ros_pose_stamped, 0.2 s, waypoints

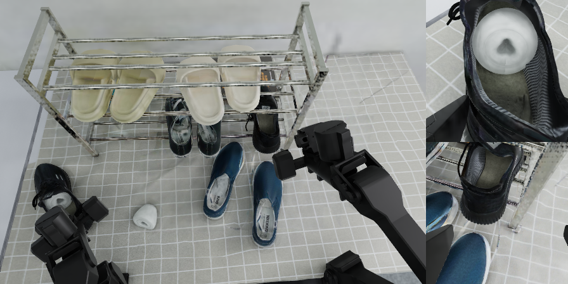R 296 -195 222, 70 13 -70, 27 -96 8, 86. L 176 426 77, 59 48 -65, 65 -76 3, 64. Camera -20 37 864, 47 -2 -88, -4 -100 0
right_pose: {position: {x: 0.2964, y: -0.1945, z: 0.2222}, orientation: {x: -0.911, y: -0.141, z: -0.388, w: 0.014}}
right_gripper: {position: 0.0860}
left_pose: {position: {x: 0.1758, y: 0.4258, z: 0.0774}, orientation: {x: -0.849, y: -0.322, z: -0.397, w: 0.134}}
left_gripper: {position: 0.0645}

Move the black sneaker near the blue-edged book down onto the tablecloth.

right_pose: {position: {x: 0.2967, y: -0.1948, z: 0.2223}, orientation: {x: -0.913, y: -0.141, z: -0.384, w: 0.013}}
left_pose: {position: {x: 0.1762, y: 0.4258, z: 0.0727}, orientation: {x: -0.847, y: -0.325, z: -0.399, w: 0.135}}
left_gripper: {position: 0.0238}
